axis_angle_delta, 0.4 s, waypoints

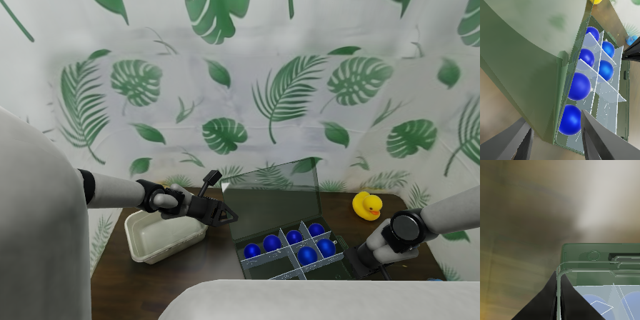R 315 -253 45, 8 2 -100, -32 95 0, 2. L 429 87 116, 10 -82 -56, -60 -50 62, 40. Base. Camera 62 60 708, 71 0 -71, 1 -100 0

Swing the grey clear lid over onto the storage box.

right position: 0.0 0.0 0.0; gripper: 0.0
left position: -1.2 -0.4 3.0; rotation: -0.05 -0.77 -0.64 16.6; gripper: 2.9
